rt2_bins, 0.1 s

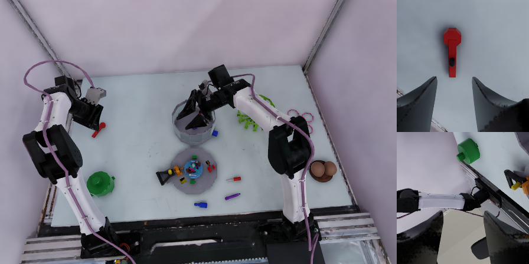R 369 33 196, -6 86 -50, -29 -49 -82, 46. L 461 418 63, 27 -16 -95, -51 -86 0, 41. Camera -91 5 923, 49 -2 -87, -7 -100 -1

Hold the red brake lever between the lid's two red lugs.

0 128 128 128 128 128 128 111 128 128 128 128 128 128 127
